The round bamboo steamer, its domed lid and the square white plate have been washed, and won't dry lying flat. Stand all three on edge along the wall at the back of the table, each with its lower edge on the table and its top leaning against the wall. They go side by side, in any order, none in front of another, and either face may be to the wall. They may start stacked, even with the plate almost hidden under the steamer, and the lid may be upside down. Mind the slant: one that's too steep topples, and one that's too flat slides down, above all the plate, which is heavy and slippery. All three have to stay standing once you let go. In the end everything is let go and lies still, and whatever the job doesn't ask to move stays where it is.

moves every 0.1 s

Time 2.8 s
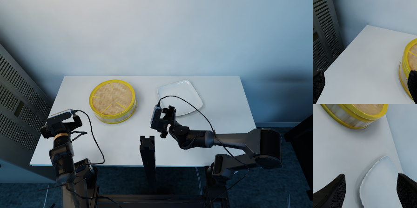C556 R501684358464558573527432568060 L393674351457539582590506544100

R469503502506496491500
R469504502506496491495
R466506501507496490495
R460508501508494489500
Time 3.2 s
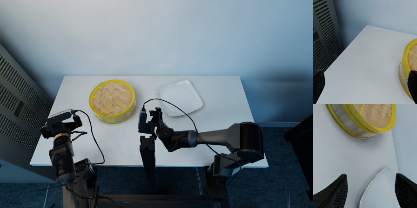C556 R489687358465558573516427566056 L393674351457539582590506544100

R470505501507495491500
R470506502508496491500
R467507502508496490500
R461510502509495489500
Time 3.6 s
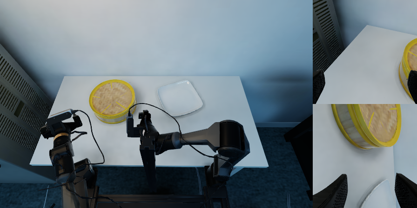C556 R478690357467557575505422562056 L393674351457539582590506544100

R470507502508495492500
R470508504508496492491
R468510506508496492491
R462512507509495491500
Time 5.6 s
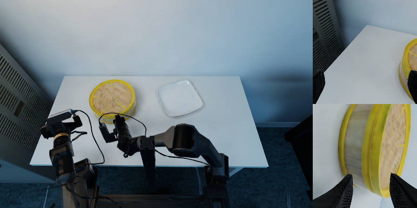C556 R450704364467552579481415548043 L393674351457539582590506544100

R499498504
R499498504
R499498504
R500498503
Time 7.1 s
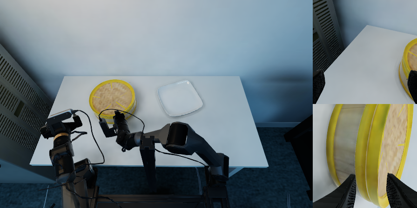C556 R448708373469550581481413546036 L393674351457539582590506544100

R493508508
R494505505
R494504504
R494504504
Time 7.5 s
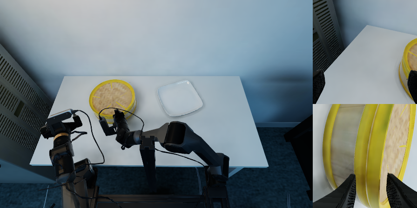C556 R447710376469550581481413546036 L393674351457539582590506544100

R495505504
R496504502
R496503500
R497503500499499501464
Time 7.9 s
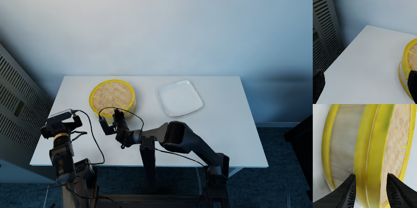C556 R447710377469550581481413546030 L393674351457539582590506544100

R497502500499499501464
R498502500499499501478
R499507498498498500484
R499506498498498499484
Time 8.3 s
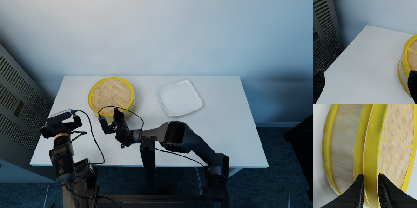C556 R446710377468549581483413546017 L393674351457539582590506544100

R500506498499499499484
R500503498
R499502499
R499501499
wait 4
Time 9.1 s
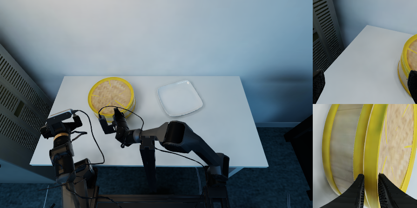C556 R446710377468549581483413546017 L393674351457539582590506544100

hold
hold
hold
R500494500
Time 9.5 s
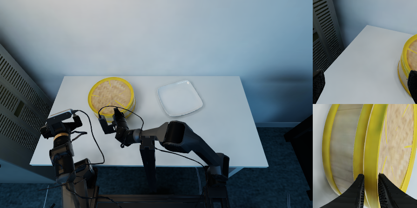C556 R446710377468550581483413547017 L393674351457539582590506544100

R500488501
R500475501
R500462500
R503448500501501502490
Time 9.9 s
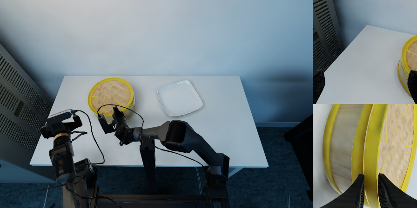C556 R446708377469553579477415548017 L393674351457539582590506544100

R505435501502503505490
R515423506503508510490
R526417511505513514490
R524434511505512512490
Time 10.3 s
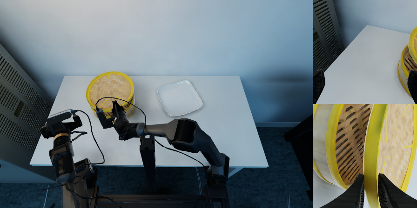C556 R449692377469552580481415549017 L393674351457539582590506544100

R531446514505515512490
R536457515504516512490
R541459515504518514490
R545460517505520515490
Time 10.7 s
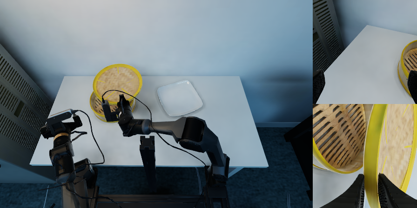C556 R458685380476549584493413549017 L393674351457539582590506544100

R548461518507521516490
R544464517507519515490
R546467517508519516490
R547468517509519516490
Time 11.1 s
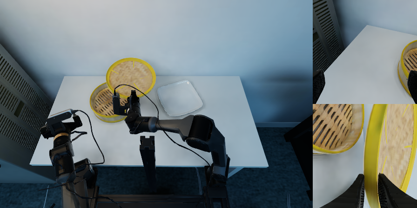C556 R471682385486546588510412547017 L393674351457539582590506544100

R544469516509518515490
R546470516509519515490
R548471516510519516490
R546472515510518515490
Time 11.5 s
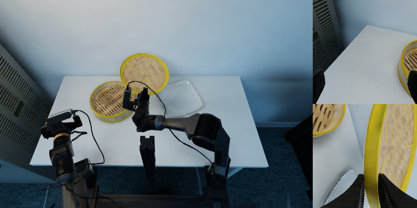C556 R484680389497542591527413541017 L393674351457539582590506544100

R547473515510518515490
R548474515511519515490
R546474514511518514490
R548475514511518514490
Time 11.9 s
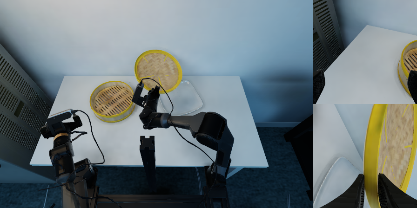C556 R496680393507539592541415532017 L393674351457539582590506544100

R550475514512518514490
R548475513512518514490
R548475514512518514490
R549476514513518514490
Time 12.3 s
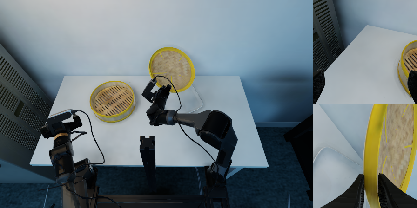C556 R510680397518536591555419521017 L393674351457539582590506544100

R547476513513518513490
R549476514513518512490
R549477514513518512490
R547477513513518511490
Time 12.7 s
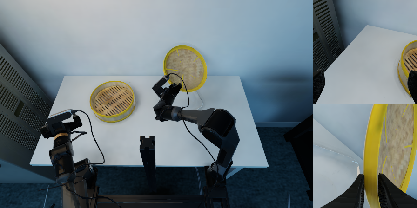C556 R523681402530535589565425508017 L393674351457539582590506544100

R548477514514518511490
R548478515514518511490
R546479514514517510490
R545481516514518509490
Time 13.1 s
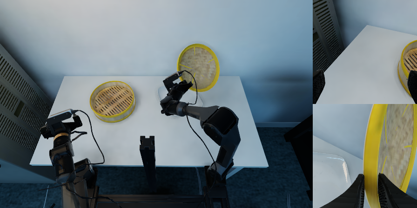C556 R536680407541533585573432491016 L393674351457539582590506544100

R545483517513518509490
R542483517513518508490
R542481519514518508490
R542481520514518508490
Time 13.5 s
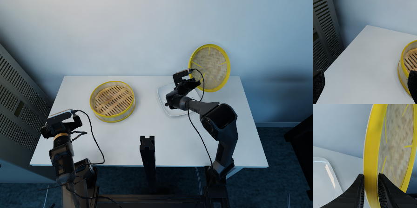C556 R548682413552533579576439475016 L393674351457539582590506544100

R541482519514517507490
R542483519514518507490
R542484520514518507490
R540483520514518506490
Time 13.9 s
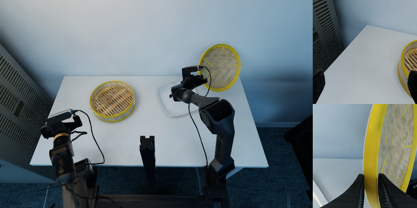C556 R560684420562532572575448459016 L393674351457539582590506544100

R541484521514518506490
R542486521513518507490
R543486522513518506490
R531484513511513504490
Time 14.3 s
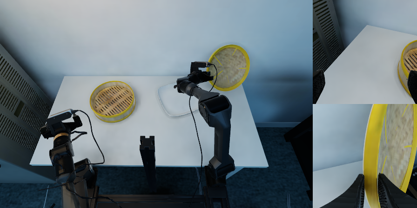C556 R572686428570533563571456444016 L393674351457539582590506544100

R529486514511512504490
R531487517512513504490
R535489523513515505490
R530488517511513503490
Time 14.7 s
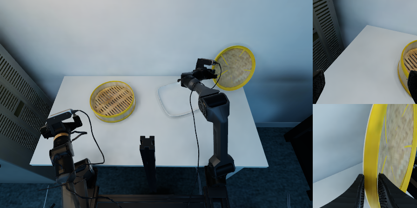C556 R580689435575534557566463434016 L393674351457539582590506544100

R528491516511512503490
R526492515511511503490
R525493516511510502490
R523491513510509502490
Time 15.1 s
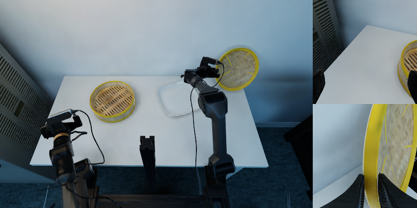C556 R587694441578535551561469427016 L393674351457539582590506544100

R517491510509507501490
R512490507508506500490
R508489506508505499490
R506488504507504499490
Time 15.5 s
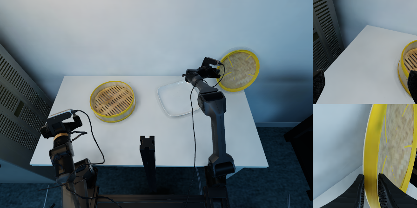C556 R590698444579535549559471425016 L393674351457539582590506544100

R506486503507504499490
R507486502507504499490
R506488502507504499490
R506491501507504499490
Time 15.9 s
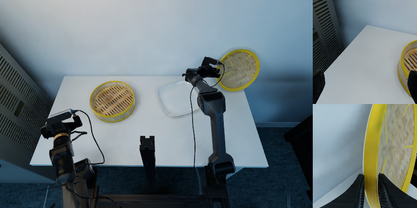C556 R591698445580535549559471425016 L393674351457539582590506544100

R505492501507504499490
R505492500506503500490
R505491500506503500490
R505491499506503500490
R505491499506503500490
R505491499506503500490
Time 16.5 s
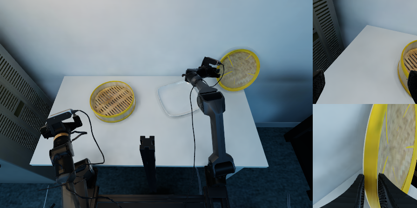C556 R591699445580534549559471424016 L393674351457539582590506544100

R505491499506503500490
R504491499505503500490
R503493499504503500490
R502494499
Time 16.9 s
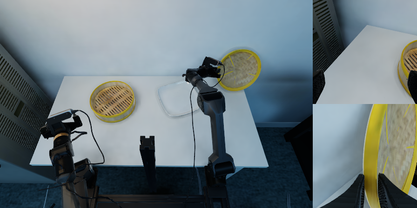C556 R592698445581532549557475422016 L393674351457539582590506544100

R501494499
R500495499
R500496499
R500497499
R500497500
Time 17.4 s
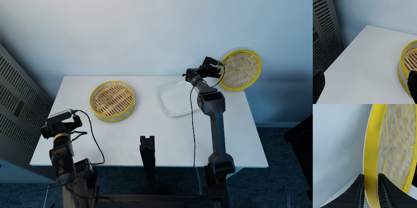C556 R592698445581532549556476421016 L393674351457539582590506544100

R500497500
R500497500
R500498499
R500498500
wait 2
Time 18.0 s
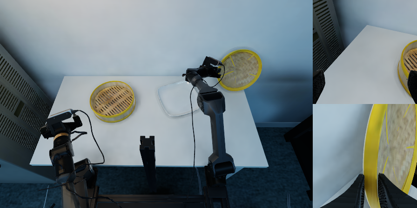C556 R592697445582532548556476421016 L393674351457539582590506544100

hold
hold
hold
R499500501 L500500504497500498500
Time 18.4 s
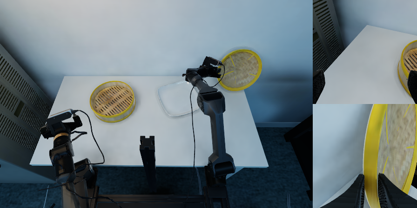C556 R592697445582532548556475421016 L393674351457539582590506544100

R499501503 L500501507494501496500
R500502504 L502504515488502492489
R500505504 L504507521483503490489
R500506503 L507510526480503488486
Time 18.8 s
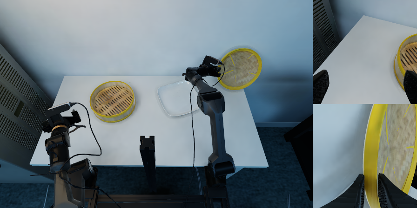C556 R592697446582531549556476421016 L394674357463552577591503541088

R500506501 L508511527478503487491
R500505500499500500520 L510512528477502488488
R500504500499500500520 L512512528477502488492
R495502497499500500522 L515514530476501489487
